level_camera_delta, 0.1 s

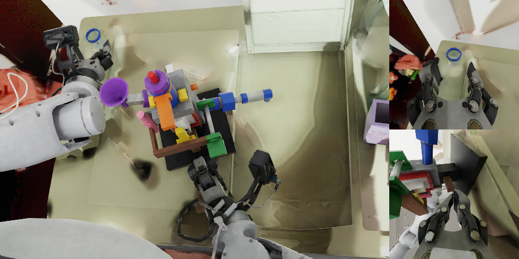R -177 794 224, -41 30 86, 13 95 -27, 0. L -437 811 525, -12 40 91, 99 0 13, 60. Camera 847, -21 92 34, 97 23 0

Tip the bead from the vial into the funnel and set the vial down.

R500500500 L498505512500500500501
